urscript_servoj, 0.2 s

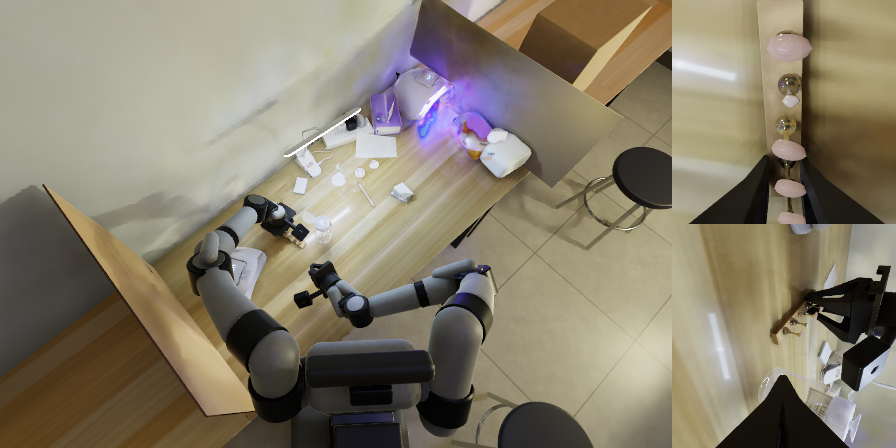R joints -43 26 -101 -117 -34 61 -1, 331 102 83, 68 48 -56, 45 32 83, 0. L joints -61 32 -79 -60 -16 -16 -56, 481 206 15, -4 -4 -100, -79 61 1, 19. Camera -39 50 1174, 42 -2 -91, -4 -100 0
servoj([-0.7486, 0.4551, -1.7584, -2.0459, -0.5991, 1.0614, -0.0211]) # right
rq_move(255) # right
servoj([-1.0589, 0.5599, -1.3789, -1.0429, -0.2776, -0.2842, -0.9852]) # left
rq_move(202) # left

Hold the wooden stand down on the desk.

servoj([-1.0542, 0.5402, -1.3604, -0.9972, -0.3392, -0.3828, -0.9776]) # left
rq_move(216) # left
